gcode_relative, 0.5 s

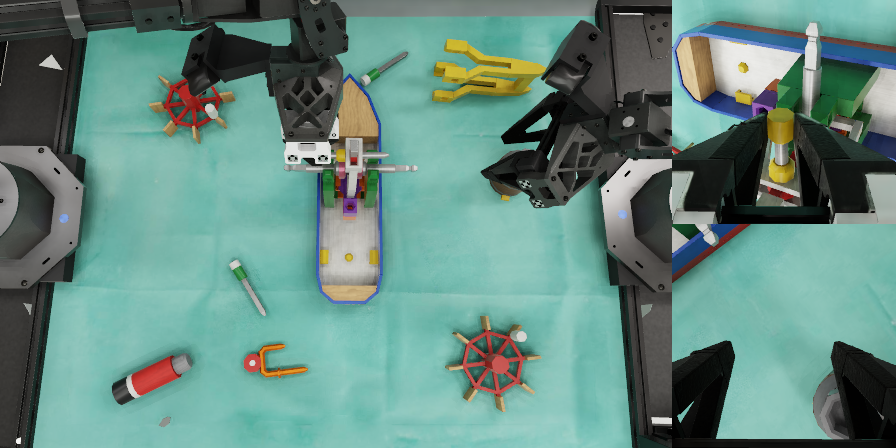R 61 -200 133, 15 58 -80, 82 -53 -23, 53. L 59 34 147, -40 1 -92, 92 1 -40, 13. Camera -133 2 687, 19 1 -98, 1 -100 -1

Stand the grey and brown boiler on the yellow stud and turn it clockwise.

T1 G91 G1 X1.8 Y-28.0 Z-6.1 A-16.2 B5.9 C-9.6 S53.9
T2 G91 G1 X0.0 Y0.0 Z0.0 A0.0 B0.0 C0.0 S0.0
